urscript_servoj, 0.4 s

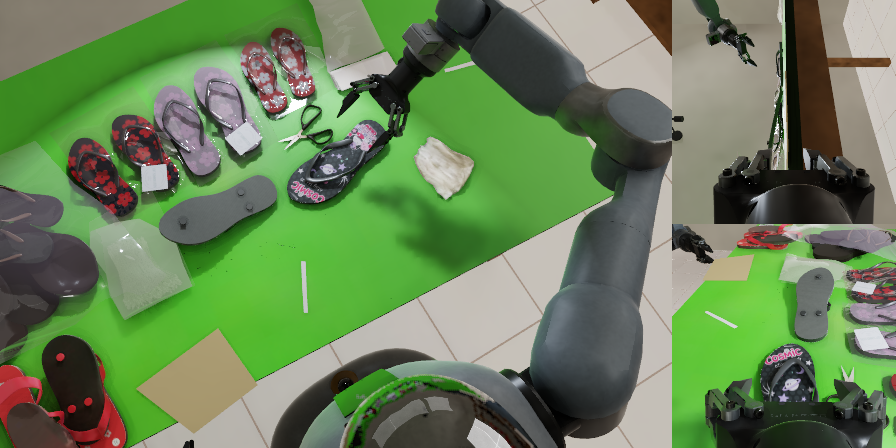R joints 4 38 -46 56 40 15 -82, 511 -239 110, -9 76 -64, 99 12 0, 88. L joints 79 -23 40 -75 47 5 -86, 179 302 1, 78 -62 0, 1 0 -100, 35. Camera 119 30 1200, 23 -13 -96, -51 -86 0
servoj([0.0677, 0.6706, -0.8102, 0.9758, 0.7031, 0.2601, -1.4246]) # right
rq_move(37) # right
servoj([1.3779, -0.4083, 0.6909, -1.3053, 0.8144, 0.0941, -1.5017]) # left
rq_move(168) # left

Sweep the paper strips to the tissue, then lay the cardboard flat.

rq_move(36) # right
servoj([1.4117, -0.4265, 0.5892, -1.3674, 0.8547, 0.0924, -1.4023]) # left
rq_move(194) # left
